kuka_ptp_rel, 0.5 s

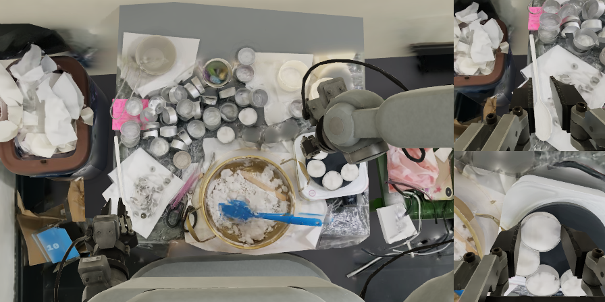R joints -140 -51 62 115 139 -17 35, 314 -186 78, 0 0 -100, 34 -94 0, 40. L joints 126 -70 -17 -131 -17 11 -28, 207 214 100, 71 8 -70, 12 -99 0, 16. Camera 137 -1 1196, 15 0 -99, -1 -100 0

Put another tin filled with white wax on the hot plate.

R: PTP_REL {A1 2.98, A2 0.55, A3 -0.07, A4 1.86, A5 1.19, A6 -1.53, A7 0.65}
R: GRIP(55.0)
